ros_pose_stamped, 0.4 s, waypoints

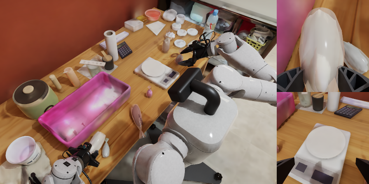R 263 -412 185, 75 31 -58, 40 -92 2, 89. L 303 280 53, 29 -55 -78, -95 -27 -16, 41. Camera -28 321 868, 39 -45 -81, -76 -65 0
right_pose: {position: {x: 0.2632, y: -0.4118, z: 0.1848}, orientation: {x: -0.869, y: -0.186, z: -0.451, w: 0.083}}
right_gripper: {position: 0.0894}
left_pose: {position: {x: 0.3028, y: 0.2803, z: 0.0530}, orientation: {x: 0.736, y: -0.590, z: 0.303, w: 0.133}}
left_gripper: {position: 0.0415}

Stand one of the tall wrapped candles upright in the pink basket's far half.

right_gripper: {position: 0.0893}
left_pose: {position: {x: 0.3050, y: 0.2796, z: 0.1231}, orientation: {x: 0.735, y: -0.591, z: 0.307, w: 0.131}}
left_gripper: {position: 0.0305}
